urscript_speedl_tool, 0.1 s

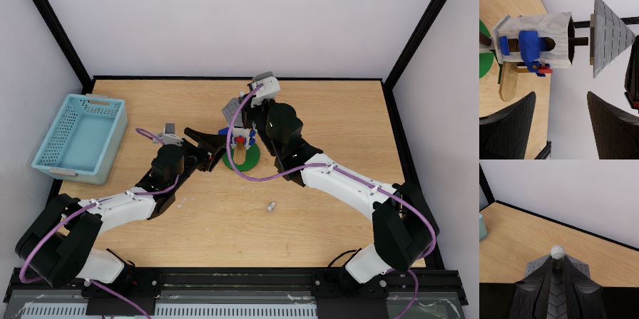R 16 660 561, -43 0 90, 90 0 43, 12. L -39 761 486, 52 16 84, 21 -98 5, 59. Camera 963, 1 87 50, 100 -1 0

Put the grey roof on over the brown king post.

speedl(in_tool([-0.017, -0.001, -0.002, 0.00, 0.00, 0.00]), a=5) # right
rq_move(255) # right
speedl(in_tool([0.000, -0.004, -0.001, 0.00, 0.00, 0.00]), a=5) # left
rq_move(87) # left
